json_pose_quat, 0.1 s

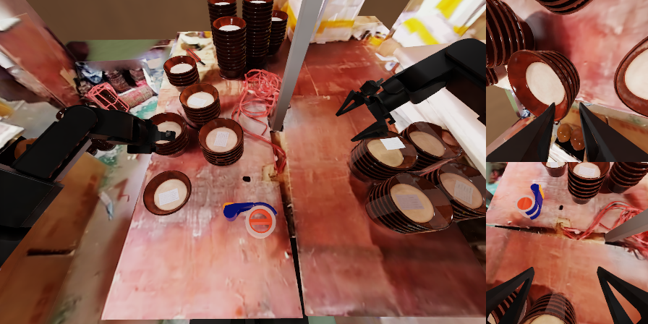R 556 -284 229, -9 60 -79, 99 14 0, 99. L 556 326 146, 41 0 -91, -91 0 -41, 38. Base. Camera 217 28 599, 50 0 -87, 0 -100 0
{"right": {"position": [0.556, -0.284, 0.229], "rotation": [0.244, -0.622, -0.714, -0.209], "gripper": 0.099}, "left": {"position": [0.556, 0.326, 0.146], "rotation": [0.148, -0.689, 0.693, -0.150], "gripper": 0.038}, "base": [0.000, 0.000, 0.000]}

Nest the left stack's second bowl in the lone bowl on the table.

{"right": {"rotation": [0.243, -0.622, -0.714, -0.209]}, "left": {"position": [0.557, 0.326, 0.134], "rotation": [0.146, -0.692, 0.691, -0.149], "gripper": 0.022}, "base": [0.000, 0.000, 0.001]}
